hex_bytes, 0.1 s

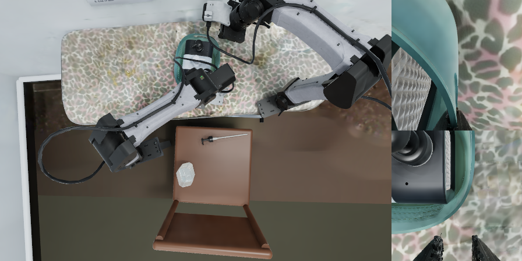R 45 669 308, -39 92 6, 15 0 99, 20. L -55 750 137, -20 96 19, -14 17 -98, 3. Camera 849, -6 100 0, 100 6 0

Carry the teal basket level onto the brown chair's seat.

85C7CE8468167FF7D6C988048017FF800800800FFF
